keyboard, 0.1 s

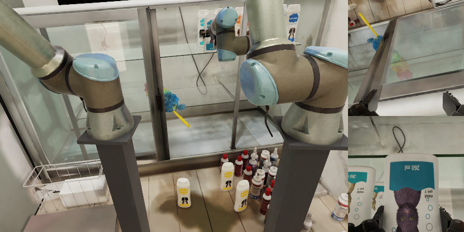R 179 183 1168, -7 35 94, -100 0 -7, 70. L -245 -48 978, 5 89 45, -99 -1 13, 88. Camera 1048, -3 48 87, 100 6 0

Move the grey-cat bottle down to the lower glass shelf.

R> r4 s7 x9
